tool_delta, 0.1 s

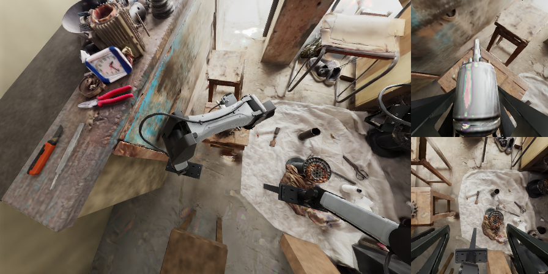R 509 370 144, 11 89 45, 97 -1 -22, 98. L 44 523 279, -35 74 57, 86 1 51, 53. Camera 683, -11 95 30, 99 11 0

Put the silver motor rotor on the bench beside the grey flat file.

L519498497497499503459
